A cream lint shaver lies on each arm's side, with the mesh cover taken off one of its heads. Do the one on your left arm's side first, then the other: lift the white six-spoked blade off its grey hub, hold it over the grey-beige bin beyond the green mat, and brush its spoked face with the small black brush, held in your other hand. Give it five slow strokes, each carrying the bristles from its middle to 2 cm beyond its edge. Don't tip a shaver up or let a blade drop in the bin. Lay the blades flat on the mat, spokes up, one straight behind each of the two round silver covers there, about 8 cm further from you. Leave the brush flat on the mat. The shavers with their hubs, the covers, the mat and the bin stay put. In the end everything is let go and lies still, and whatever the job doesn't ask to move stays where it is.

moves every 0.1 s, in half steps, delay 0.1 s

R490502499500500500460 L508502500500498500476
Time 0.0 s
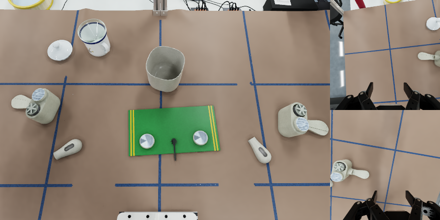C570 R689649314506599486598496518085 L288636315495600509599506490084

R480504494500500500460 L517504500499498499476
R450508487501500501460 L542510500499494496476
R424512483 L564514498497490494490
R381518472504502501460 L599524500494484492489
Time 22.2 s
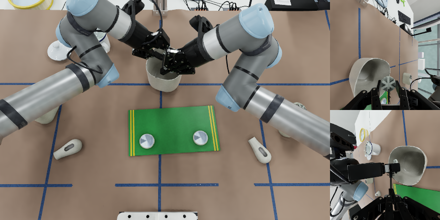C570 R499650340431572500572569491004 L504654358569572500572431500043

R507508524
R507508516
R506506508
R504506496
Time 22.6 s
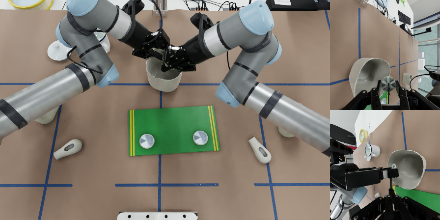C570 R500651342431572499572569491004 L504654358569572500572431500043

R503504486
R503504477
R501504470
R501506465
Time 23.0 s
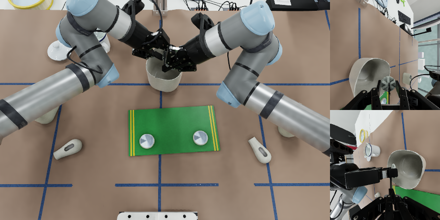C570 R500651341430572500572569492004 L504654358569572500572431500043

R500506463
R500504463
R500504463
R500504463
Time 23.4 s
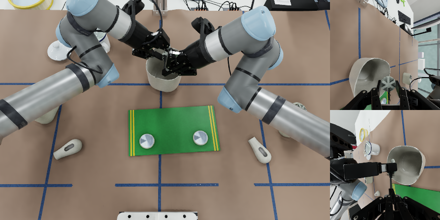C570 R500651337430572500572569492004 L504654358569572500572431500043

R501504462
R501504462
R501506462
R500506463
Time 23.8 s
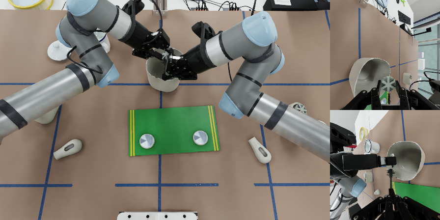C570 R500652333430572500572569492004 L504654358569572500572431500043

R500504463
R497502480
R494498494
R492496509
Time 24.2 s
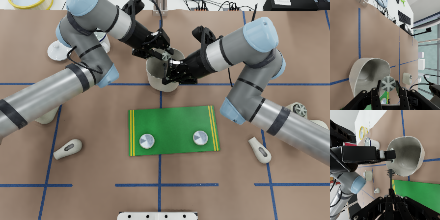C570 R500652330430572500572569492004 L504654358569572500572431500043

R490494516
R489490523
R489490526
R493492527
